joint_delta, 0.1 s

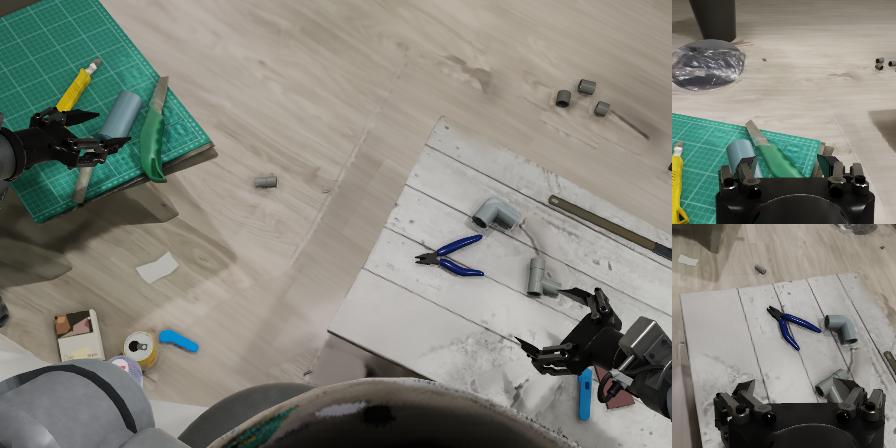R joints -37 38 -8 113 7 -40 -52, 420 -86 117, 24 57 -79, 97 -21 15, 88. L joints 111 -49 -82 -96 -36 27 42, 330 598 131, 75 -10 -66, -11 -99 2, 67. Camera 82 35 1029, 31 19 -93, 53 -85 0

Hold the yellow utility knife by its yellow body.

R583541435443458528427494 L485527505545497510497495
